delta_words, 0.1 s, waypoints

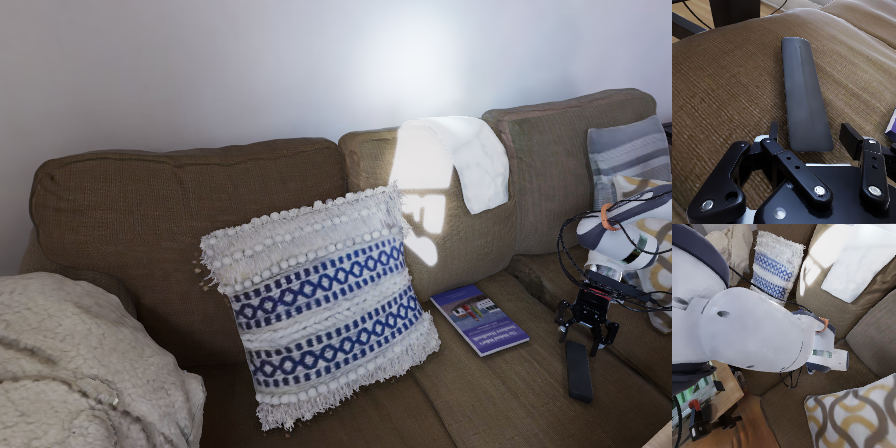R 652 832 705, -45 53 -72, -88 -11 46, 70. Camera 863, 3 57 82, 100 -6 0

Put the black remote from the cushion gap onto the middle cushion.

R right 1 up 2 tipaway 0 open 2
